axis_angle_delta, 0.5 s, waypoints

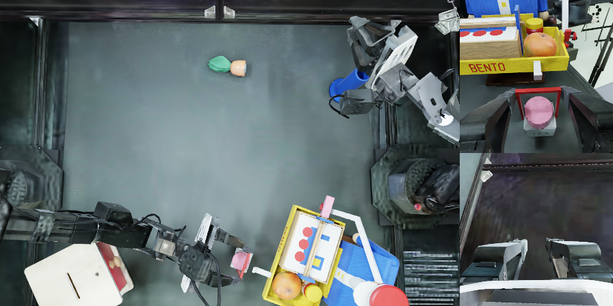R 281 -241 262, 80 53 -26, 21 15 97, 22. L -157 -49 117, -34 -91 -25, -94 35 0, 51. Camera -7 3 835, 11 -4 -99, -1 -100 4

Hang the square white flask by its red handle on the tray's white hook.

right position: 0.0 0.0 0.0; rotation: 0.57 -0.03 -0.82 0.1; gripper: 2.2
left position: -0.2 -0.7 1.5; rotation: -0.87 0.50 -0.01 1.4; gripper: 4.0
